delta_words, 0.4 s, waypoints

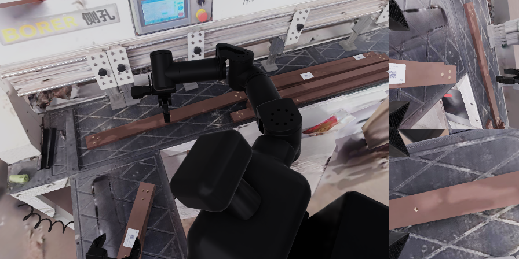R -130 939 709, -3 100 7, -16 -7 99, 108. L -236 893 172, 9 54 83, 99 0 -11, 102. Camera 1032, 0 84 55, 100 0 0

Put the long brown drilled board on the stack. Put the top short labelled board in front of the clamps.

R left 5 down 19 away 20 tipaway 2 ccw 10 tipright 21 L right 14 down 4 near 6 tipnear 2 cw 4 open 1
